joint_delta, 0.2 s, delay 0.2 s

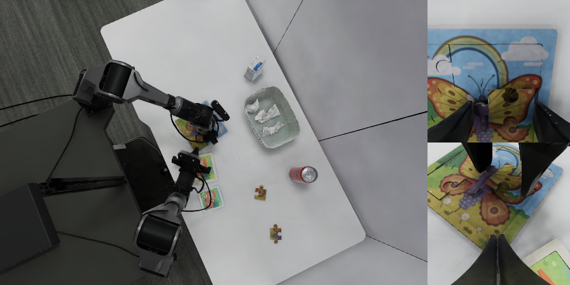R joints 48 114 -28 0 -43 -3, 253 -21 16, 53 60 -60, 75 -66 0, 0. L joints -37 124 -86 0 55 -50, 317 36 28, 1 -3 -100, 19 -98 4, 54. Camera 275 -124 1032, 5 10 -99, 91 -40 1

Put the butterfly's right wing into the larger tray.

L483529466514522485497
